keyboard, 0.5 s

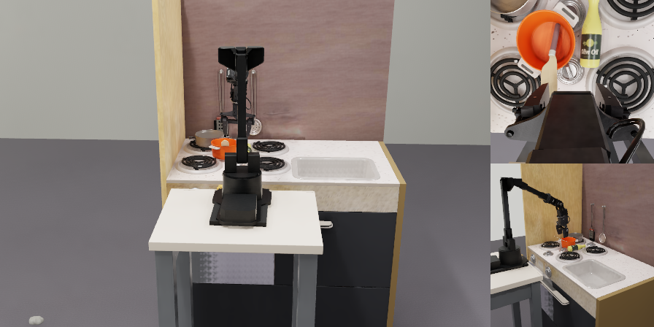R -25 520 1720, -5 99 15, 100 5 -4, 56. Camera 623, 0 34 94, 100 0 0

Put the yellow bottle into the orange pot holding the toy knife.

> d12 f10 w46 k8 x18
